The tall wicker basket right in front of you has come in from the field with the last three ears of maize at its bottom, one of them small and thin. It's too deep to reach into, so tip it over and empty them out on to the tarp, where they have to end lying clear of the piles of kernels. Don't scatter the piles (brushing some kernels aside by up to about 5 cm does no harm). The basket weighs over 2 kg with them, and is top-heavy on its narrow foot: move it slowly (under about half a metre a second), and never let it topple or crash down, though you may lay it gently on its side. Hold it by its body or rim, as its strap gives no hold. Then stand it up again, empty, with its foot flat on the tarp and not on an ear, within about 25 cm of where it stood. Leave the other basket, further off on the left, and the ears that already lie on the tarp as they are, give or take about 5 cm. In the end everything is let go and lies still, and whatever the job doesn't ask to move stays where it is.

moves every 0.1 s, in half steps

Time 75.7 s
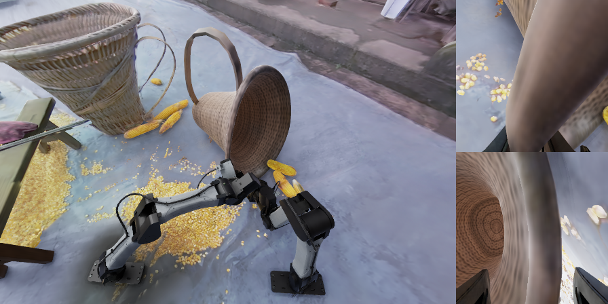C551 R536709376476531592470588463058 L509679371497548588590463524020

R502504499495508510500
R502504499497506509500
R502502499496506508500
R502504499497504505500
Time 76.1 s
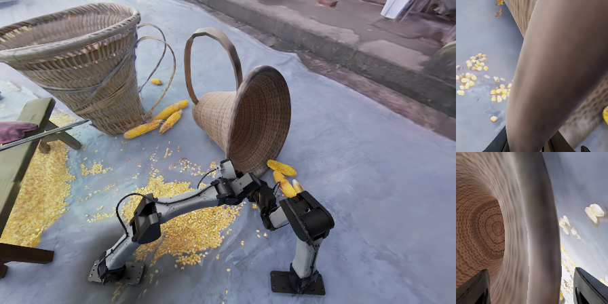C551 R536709376477531592467587463058 L509679371497548588590463524020

hold
hold
hold
hold
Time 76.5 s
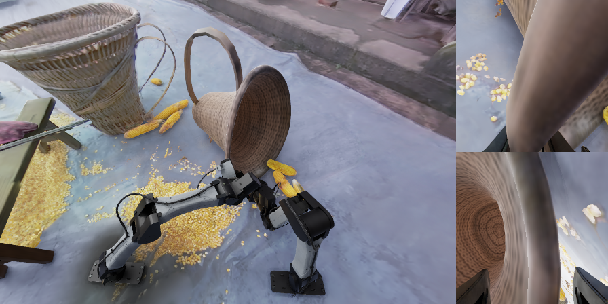C551 R537709376478531592465586462058 L509679371497548588590463524020

R492504515 L493494504503498501490
R487508530 L489488510
R482510540499500498500 L485484513505496503490
R481512538 L482480516505496503490
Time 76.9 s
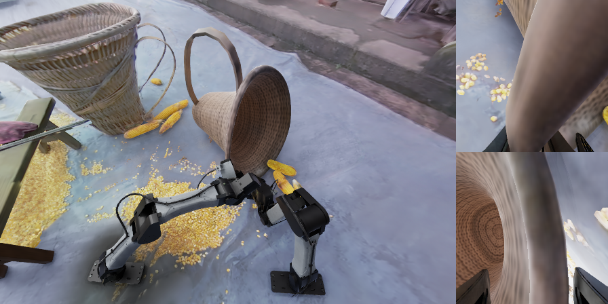C551 R534710381478531592465586463058 L509679371497548588590462524020

R484510533497502499500 L479478520505496503490
R492508520 L481478519505496503490
R495508516 L481478519505496503490
R495508516 L481478519505496503490
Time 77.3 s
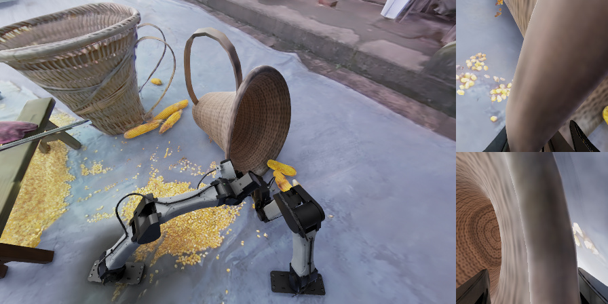C551 R532711386479531592465586463058 L509679371497548588590462523020

R493510517 L481478519505496503490
R494508515 L481478519505496503490
R496508512 L481478519505496503490
R496508512 L481478519505496503490
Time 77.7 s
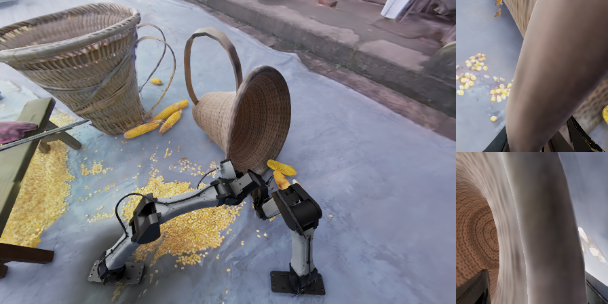C551 R531712388479531593465586463058 L509679371497548588590463523020

R494508515 L480480517505494503490
R497508509 L482482516505494503490
R497506505 L484482514504494501490
R499506504 L484482514504494501490
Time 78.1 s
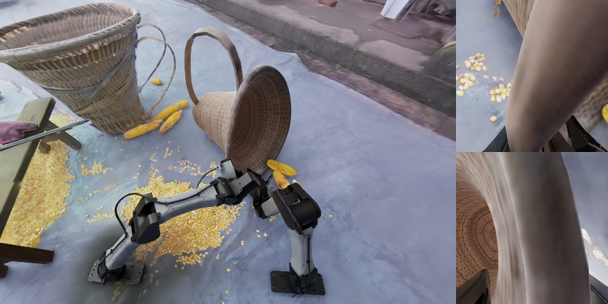C551 R531712389479531593465586463058 L509679371498548588590463522020

R499506504497502499460 L484484514504494501490
R497506505497500499460 L487484511504494501490
R499498504500502500463 L488486508504494501490
R503490508504502499476 L490486508506494500490
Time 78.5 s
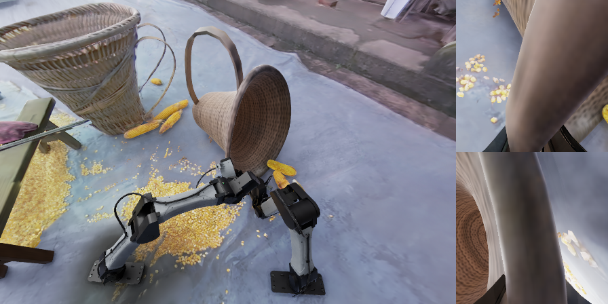C551 R530714389479534592465585460025 L509678371498548588590464522020

R503490508504502499476 L491486505506494500490
R503490508504502499476 L491488505506494500490
R503490508 L491488505506494500490
R503490508 L491488505506494500490
R503490508 L491488505506494498490
R503492508 L491488505506494498490
R503492508 L493488504504494499490
R503492508 L493490504504494499490
R504492507 L493490504506496498490
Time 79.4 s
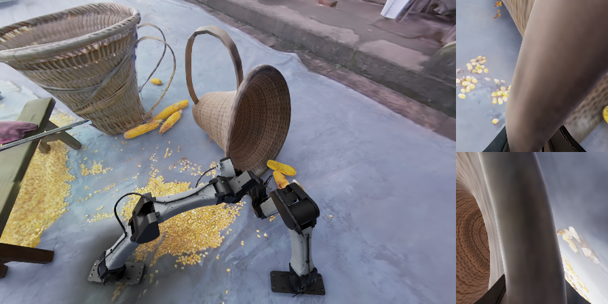C551 R530714389479533592463584461025 L509678372498549587591464522020

R506494506 L497492503506496498490
R504494507 L494494502506496498490
R504480513507500496490 L495494504506496498540
R503464520511502496490 L496494501504496499540
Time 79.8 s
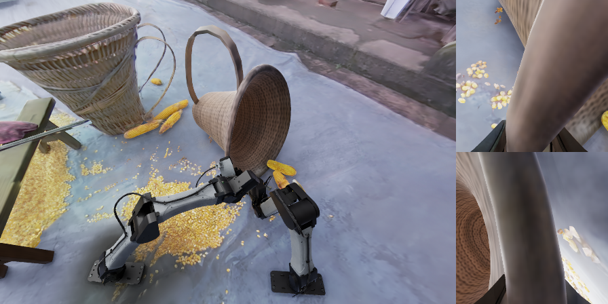C551 R530714389479533592463584461025 L507674373495544590590462523043

R502450525516502497490 L499500492500498500540
R499438530520502497490 L516532478490506501513
R499430534522502497490 L525544456482510504506
R496424539522502497490 L529538435480514503500
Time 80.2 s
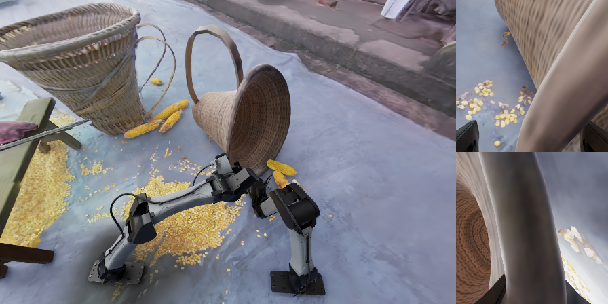C551 R530714389479533592463584461025 L504668372490540591589462526069

R493418547522502497490 L536518418482516496500
R491414549521502495490 L537504408483518493500
R491412549524502496490 L532498413484518491500
R493408547521502493490 L523494418485518488500
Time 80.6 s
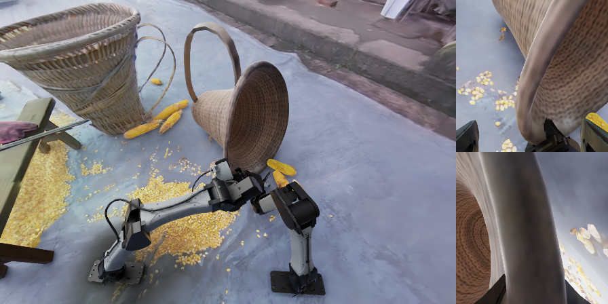C551 R528712393479534592463584460025 L505660360496540592588458522069

R494404546520504491490 L517496418484520489500
R494398544520504489490 L512506418481520494500
R511380540516500484490 L505508408481524494500
R525358538511496477490 L500506399480526492500
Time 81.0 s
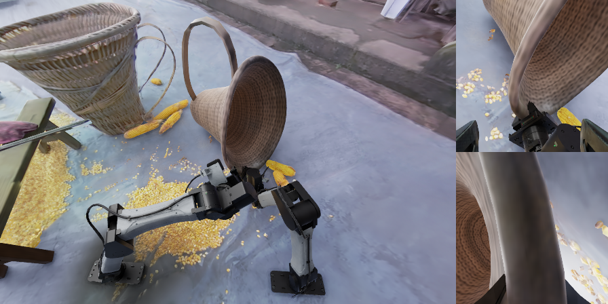C551 R527708397479538590465583457025 L502647349505538592584448517069

R545342533508494472490 L489500392479530488500
R561342532508490468490 L481492393479532482500
R554370524517492469490 L497522423478528492500
R558382504519492468490 L505538433479528494500
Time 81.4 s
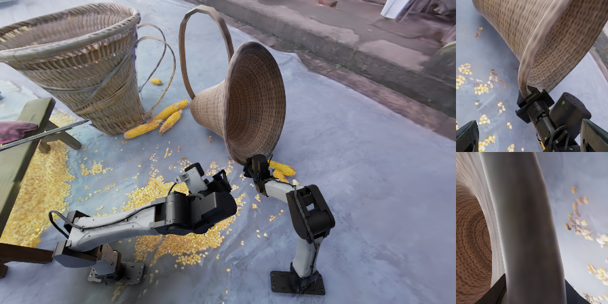C551 R531697401478546586470581449025 L493633336518535592576435510069

R561388488519492468490 L509556434478532499500
R569380479515492470490 L504556423477536499500
R573384471515492470490 L492542420477538493500
R575386464516492472490 L487538422478538491500
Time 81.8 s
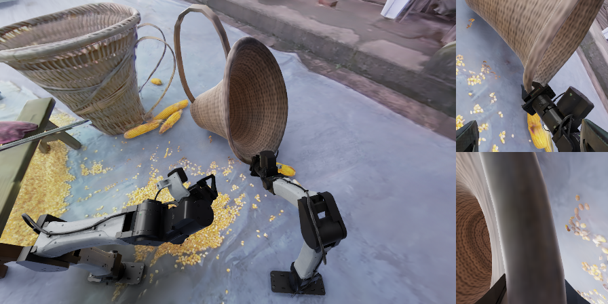C551 R538689396477551583478581445024 L484628328529533590568427505069

R574390463518492473490 L492548425478538492500
R576392456518492473490 L494558426479542494500
R577392447518492473490 L494566426481544494500
R568398450519494475490 L505570433481542500500
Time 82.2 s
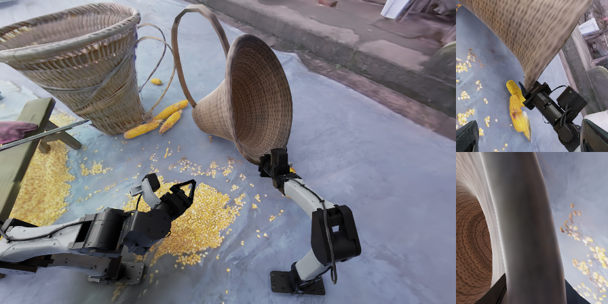C551 R546682390477555580485580441024 L473625321542528586556417500069

R564400445519494475490 L511570437483540506500
R562400439517494475490 L521574442485540507500
R553408444517494475490 L533578447487538511500
R553410438518496477490 L541576452488534515500
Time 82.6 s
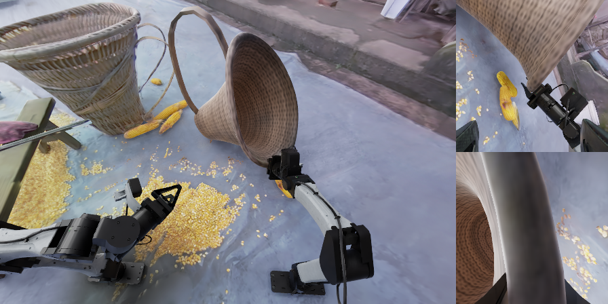C551 R552675382479558579491579439024 L466624317550524583547412497069

R552414434518496477490 L549574456489534516500
R550418435516498480490 L553576457488532521500
R550420430517498482490 L554574461489530523500
R552424428517498482490 L559570461489530523500
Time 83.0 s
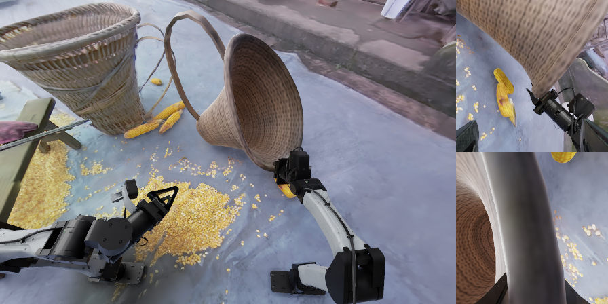C551 R557669372481561577496578438024 L464625316552523582545411497069

R547428434518498484490 L559572463489530523500
R548428429518500484490 L559572463489528523500
R545430426515498482490 L557572464489528525500
R542436429516498484490 L558572466491528524500
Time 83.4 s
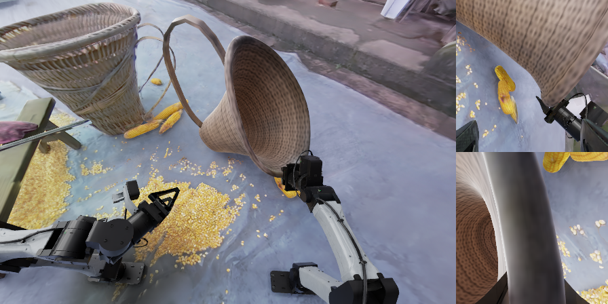C551 R563664362483562577500578437024 L466627315553525581547412496069

R541432427515498482490 L553562470490526520500
R539428428515498482490 L542546473492522513500
R535428435515500482490 L528526478492518507500
R535420434515500482490 L514510485494512502500
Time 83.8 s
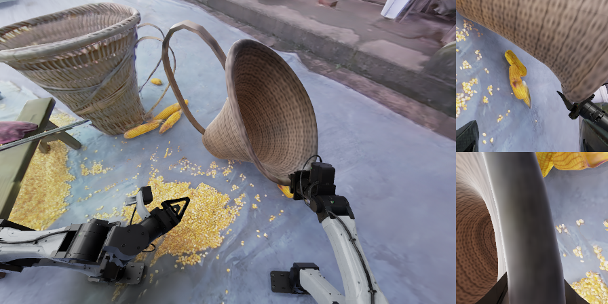C551 R567660351485565575503576435024 L471634313557532576553416495069

R532414432515500480490 L509502490496508501500
R530418439517500482490 L505500496
R526414434519500481490
R523410431519502481490
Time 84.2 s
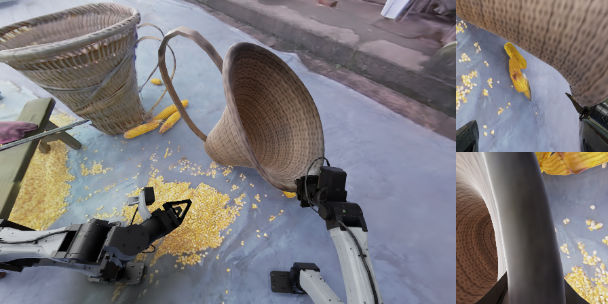C551 R569655342488568573507574433024 L472634311560533573554416494069

R519414439520502483490 L499496503
R515410451520504483490 L499496503
R511404463520504483490 L497494503
R507402489519504481490 L497494503
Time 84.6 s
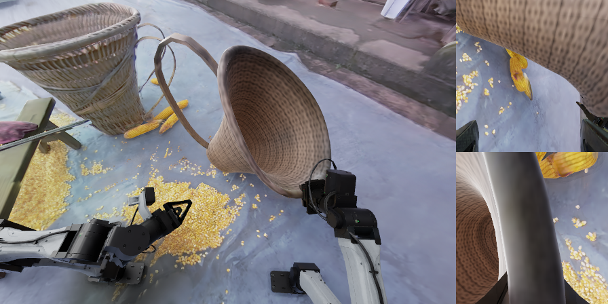C551 R570649334492571570511571430024 L472635311559534573554416494069

R504406518518504479490 L497494503
R500410538519504481490 L499494503
R501412542518504484490 L499494503
R505418539518506485490 L499494503
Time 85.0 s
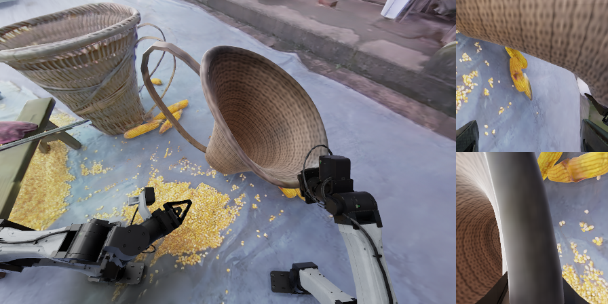C551 R567640340495571570520570431024 L472635311559534573554416494069

R504424537516506486490 L499494503
R504428532516504486490 L499496503
R505428534516504486490
R507432534515506489490
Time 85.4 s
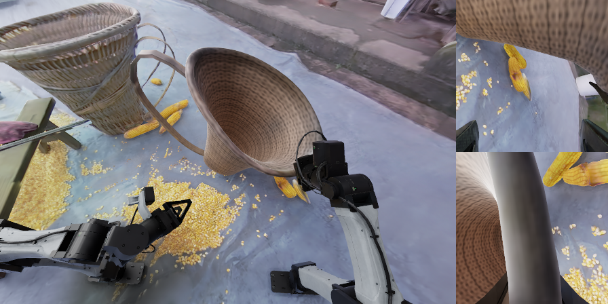C551 R563634347496571571528569433023 L472634311560533573554416494069

R510436530516506490490
R512446523515508495490
R514450516515510495490
R516456511513512496490
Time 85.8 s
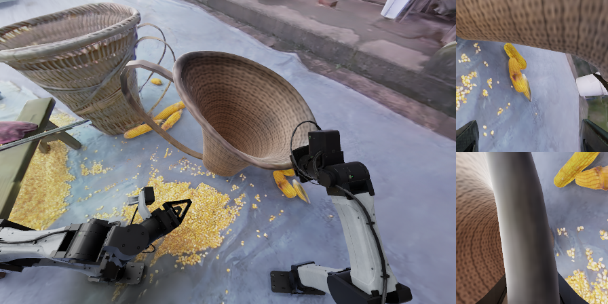C551 R561630352496570572534568436023 L472634312559533573554416494069

R518458511514514497490
R522460508512514498490
R521462506512516498490
R523464505512516498490
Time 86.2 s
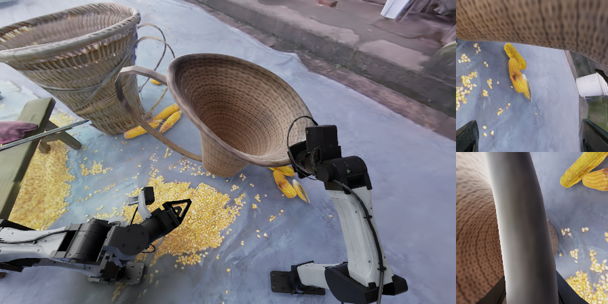C551 R559627354495569572538568437023 L472634312559533573554416494069

R524464502510518499490
R528468501510518499490
R530468501511520501490
R530472496511520501490
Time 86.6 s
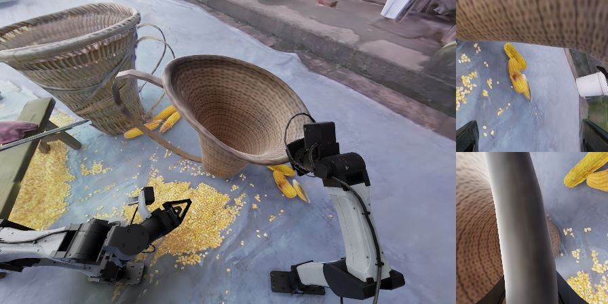C551 R558626356494569572540568438023 L472634312559533573554416494069

R532474496511522501490
R534474495511522501490
R534474495509522503490
R534474495509522503490
